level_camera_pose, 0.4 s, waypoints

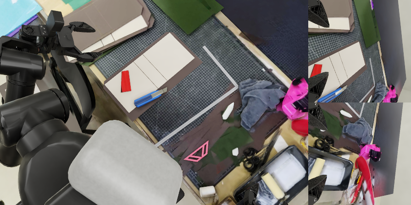R 377 822 -92, 47 58 67, 82 -1 -57, 92. L -201 824 435, 77 57 27, 32 2 -95, 92. Camera 1024, 0 97 24, 100 0 0
R594706227547558567582499443092 L450706359577557527532502405092

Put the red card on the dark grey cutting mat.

L452711355570560539549500413084
